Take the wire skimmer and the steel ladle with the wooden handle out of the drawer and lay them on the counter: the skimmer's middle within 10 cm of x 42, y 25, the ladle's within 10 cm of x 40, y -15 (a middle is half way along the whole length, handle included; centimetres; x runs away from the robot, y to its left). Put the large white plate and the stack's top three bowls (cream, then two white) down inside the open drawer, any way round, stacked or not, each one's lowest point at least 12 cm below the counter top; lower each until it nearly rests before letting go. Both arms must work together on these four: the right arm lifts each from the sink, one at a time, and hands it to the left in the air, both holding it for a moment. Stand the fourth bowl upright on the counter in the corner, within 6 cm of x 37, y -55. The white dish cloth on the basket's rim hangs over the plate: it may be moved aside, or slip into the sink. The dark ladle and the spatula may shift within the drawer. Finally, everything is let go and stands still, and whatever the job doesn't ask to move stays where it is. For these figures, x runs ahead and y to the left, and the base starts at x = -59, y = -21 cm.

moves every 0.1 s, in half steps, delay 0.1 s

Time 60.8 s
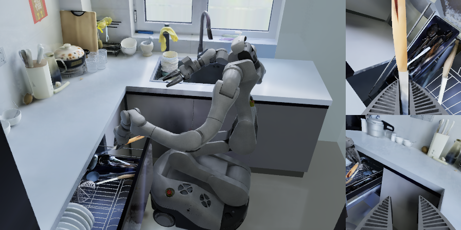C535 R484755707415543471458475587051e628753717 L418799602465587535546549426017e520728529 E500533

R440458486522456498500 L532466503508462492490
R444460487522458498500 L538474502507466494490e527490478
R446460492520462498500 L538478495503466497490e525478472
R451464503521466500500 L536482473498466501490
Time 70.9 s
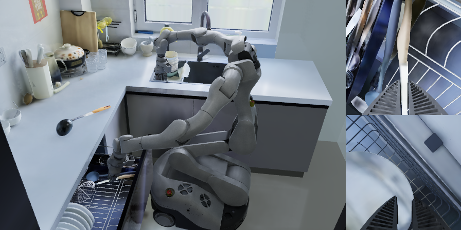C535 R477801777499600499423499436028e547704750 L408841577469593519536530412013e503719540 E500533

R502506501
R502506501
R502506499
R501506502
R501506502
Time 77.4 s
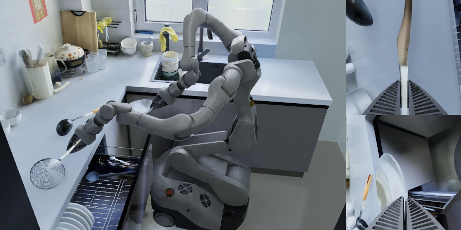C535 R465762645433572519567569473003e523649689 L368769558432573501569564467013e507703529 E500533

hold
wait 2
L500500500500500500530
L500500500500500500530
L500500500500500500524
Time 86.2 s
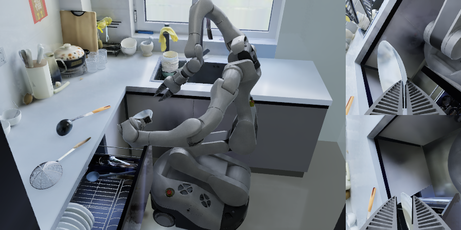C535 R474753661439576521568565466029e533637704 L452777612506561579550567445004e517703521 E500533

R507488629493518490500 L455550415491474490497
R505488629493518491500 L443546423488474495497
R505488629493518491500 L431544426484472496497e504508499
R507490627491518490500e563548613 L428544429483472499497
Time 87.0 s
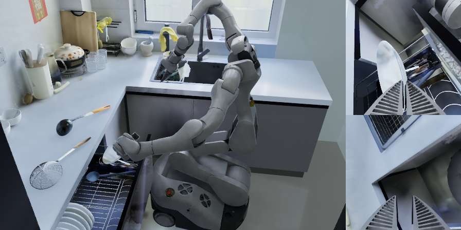C535 R476748712455585526567552446029e555648745 L428796581481575564574553459004e519704520 E500533

R511498630490520488500 L449554435474470497497
R510498626490518488500 L450554433474470497497e506520500
R513500627490518488500e551530527 L454554434474468497497e508526500
R512498623491518490500e549510518 L469568442476468496497
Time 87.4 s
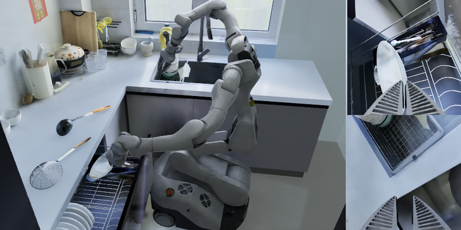C535 R477748738465590526564544436029e565659755 L415805567469585544583546468003e520704520 E500533

R507484623494520493500 L477562440475470499498
R506482619495520495500 L473548441475470501498
R515482618497524497482 L490538449478472502498
R518478617499526498482e521470494 L497526461481476505498e517524495
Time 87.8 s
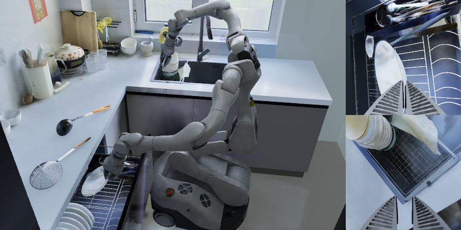C535 R481747764475593528556537426024e573660757 L410816554462590521589542480003e520707520 E500533

R529478617504530501493e517470493 L505520467483484505498e519524495
R530466614507534504500 L518528483490488501498
R537474608507534502500 L513516494496494499498
R543482602506534500500 L503504495
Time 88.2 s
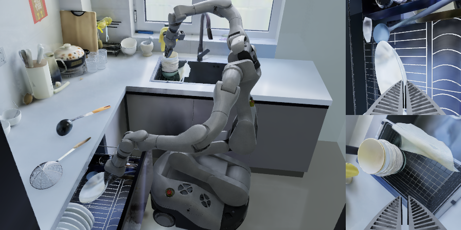C535 R488742790483592535536539415011e576656756 L410819549458590508589543486003e523710520 E500533

R537486587506528500500e498480492
R533494572506522498500e495474491
R509482547505514503500 Le506518500
R507488531503510503500 Le508520500
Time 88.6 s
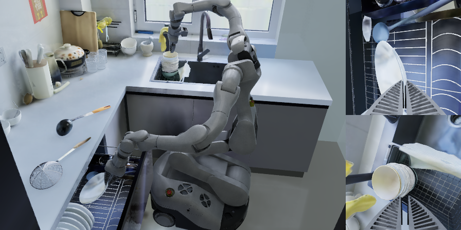C535 R495741803490591541523542412011e576654756 L410819549457590508589543487003e523711520 E500533

R506498515 L509512504
R505502505e498488494 L502504501
R504504501e498488494 L498496499
R492494502 L498494499
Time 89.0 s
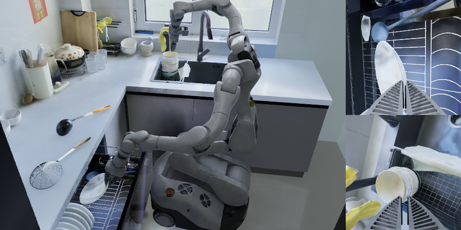C535 R496740806491590542520543412011e575653755 L410820549458590507589543486003e524713520 E500533

R494498500
R496500499
R496500499
hold
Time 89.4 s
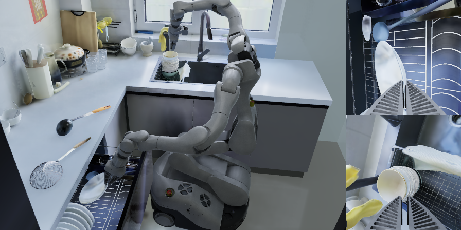C535 R496740806490590542520543412011e575653755 L410820548458590507589543486003e524713520 E500533

hold
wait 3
R504514505 L498514501
R505526509 L498528501500502500498
R509548516501500498500 L497536503
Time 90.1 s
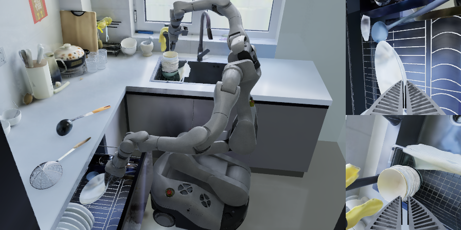C535 R495741807490590542519543412011e576653755 L411822549458591507589542486003e524714520 E500533

R510564520e498522509 L494536502500500500498
R511562518 L494534502
R504546515 L494530502
R502536514 L501534502
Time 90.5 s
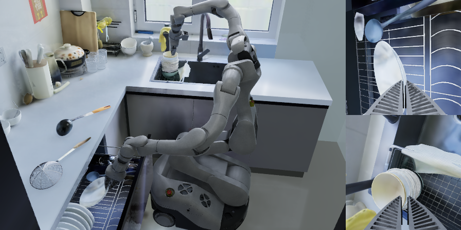C535 R496752811490590543520544412011e576657757 L409829549458590507589543485003e522718522 E500533

R502532516 L504538501
R499522519 L506540500
R500514521 L506540500
R500510516 L508542500499500498495
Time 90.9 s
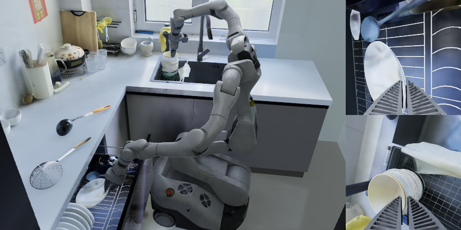C535 R496756814490590542520543412011e575659758 L409834549457590508589543485007e521721524 E500533

R500510515 L508542500499500498494
R501506510501500498489 L508538500
R502504506501500498489 L508534500
Re501510504 L508522500499500496533
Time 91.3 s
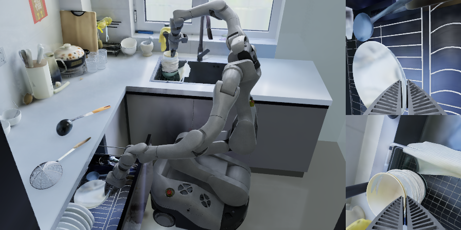C535 R496757816491590543520544412003e574660758 L409840549457590507589544485010e520724526 E500533

Re503512503 L508514500499500496533
R506504498 L504506501499500498525
R506504498 L502502499500500500505
R504502499
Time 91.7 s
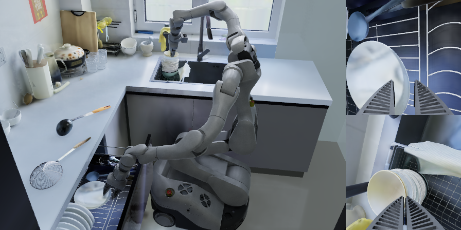C535 R495757816491590543520544412002e574661758 L410842549458591507589542485041e520724527 E500533

hold
hold
hold
hold
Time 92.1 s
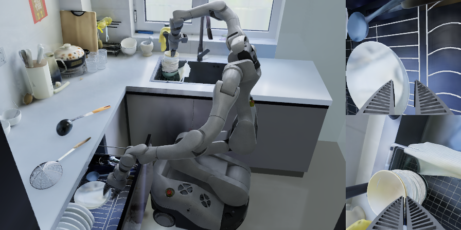C535 R496757816491590543520544412002e574661758 L410843549458591507589542485042e520724527 E500533

L506490498
L510480497
L516468491
L522462490
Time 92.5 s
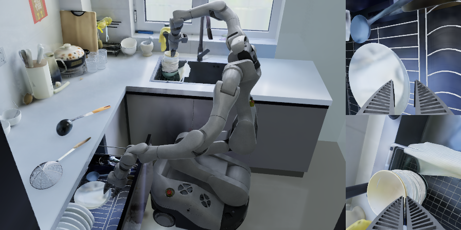C535 R496757816491590543520544412002e574661758 L411839550458590508589543484042e522722524 E500533

L524458489
L526460489
L522470490
L518480489e518494489
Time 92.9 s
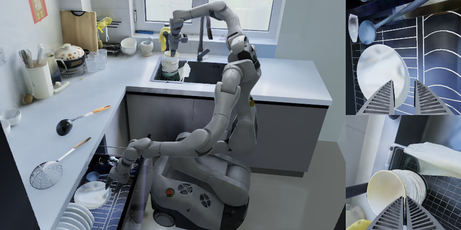C535 R496757816491590543520544412002e574661758 L414831549458590508589543484042e525718520 E500533

L509492493e511504495
L510506499
L504504499
hold
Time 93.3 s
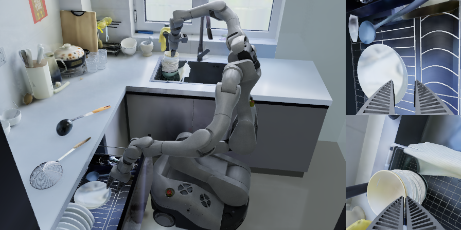C535 R496757816491590543520544412002e574661758 L416829548458591508589542484042e527717519 E500533

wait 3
R500486500 L499494502
R502474499 L500490508502502499500
R505448503 L501480518506506498500
R506428507 L503474526506508498500
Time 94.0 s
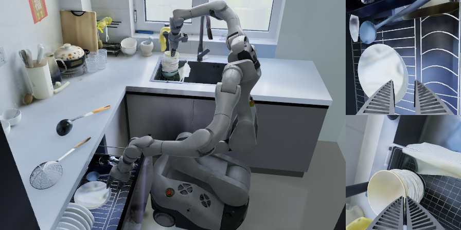C535 R497755815492591541520542412002e574660758 L416828549459591508589542485042e527716519 E500533

R501424504 L505466534508510498500
R498430501 L508460543510514497500
R491446482504494501498 L508456543508514498500e507496496
R484460467506488498498 L508456543508514498500e507502496
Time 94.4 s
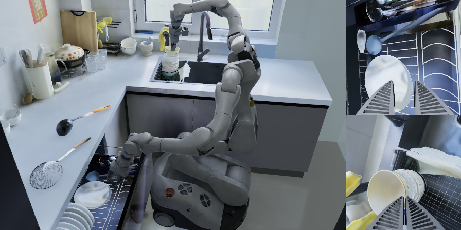C535 R496742812491590542522543412002e576653755 L416818556461590517589542480042e528713518 E500533

R474476437505478496498 L514462548510514497500
R463484413507472496499 L512460549512514497500
R456488396509466495499 L509458547510516497500
R457492390509464493499 L504452545510516497500
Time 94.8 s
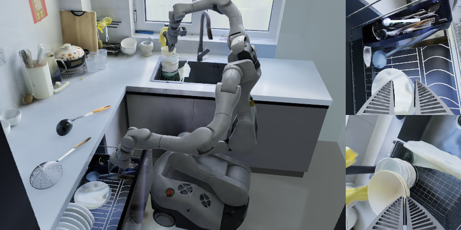C535 R491740797487590542537544418002e575649753 L419812564464590525588541476042e528712517 E500533

R455492386509464493499 L504450545510514499500
R456494388509464493499e467452464 L503450547509514502500
R460504389508464492499e460446455 L508456550509516502500
R452500389510462493499 L508454552511516501500
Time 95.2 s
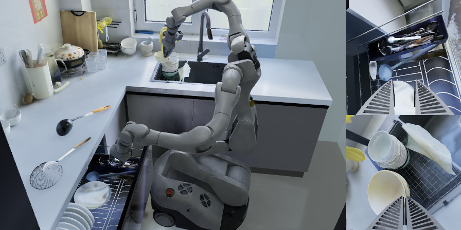C535 R483740773481589542558544432002e570643749 L420803573468588534586542471042e527711517 E500533

R451504385509460493499 L511454555511518503500
R459520383507460490499 L514452558512520505500
R463526382507460490499e446466442 L519452567512522507500
R463530382507460490499e445470437 L522452571513524509500
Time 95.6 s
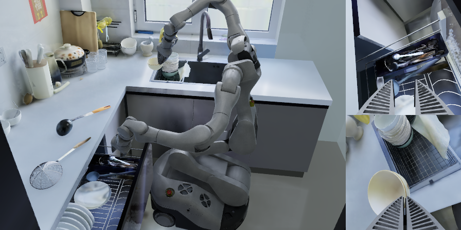C535 R475743749475588540577543452002e561636740 L422794584471585545581547464042e527710517 E500533

R461528382508460492499 L525456574513524509500
R463532382507460490499 L527458575513524509500
R465534383507460490499 L527458575513526511500e496494501
R465534381507460490499 L527454575514526513500e494494502
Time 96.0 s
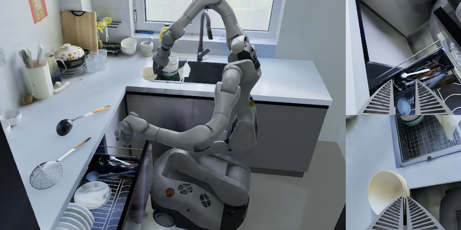C535 R468749725471589536589538477002e549633728 L427786598474579556571555456042e527710517 E500533

R463532382507458490499 L530452570511526511500
R461532382507460490499 L532454570510526512500
R460532380507460490499 L535454571510526512500
R460532380507460490499 L536454569510524512500
